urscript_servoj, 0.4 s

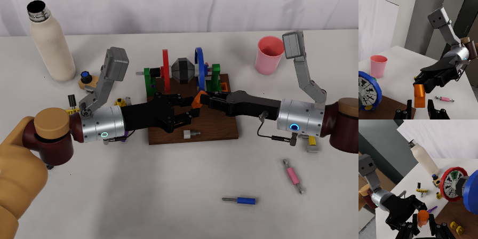R joints 52 32 -56 -64 78 25 37, 580 -36 161, 39 90 -19, 67 -42 -61, 19. L joints -57 30 69 -52 -68 0 -55, 573 -8 141, 23 -96 -15, -93 -27 24, 27. Camera 172 42 774, 51 -3 -86, -6 -100 0
servoj([0.9037, 0.5669, -0.9857, -1.1136, 1.3589, 0.4327, 0.6539]) # right
rq_move(187) # right
servoj([-0.9958, 0.5174, 1.2123, -0.9004, -1.1916, 0.0035, -0.9663]) # left
rq_move(158) # left

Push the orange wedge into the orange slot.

servoj([0.8999, 0.5715, -0.9857, -1.1173, 1.3583, 0.4305, 0.6531]) # right
rq_move(255) # right
servoj([-0.9806, 0.6212, 1.2004, -0.9634, -1.2080, 0.0068, -1.0081]) # left
rq_move(153) # left
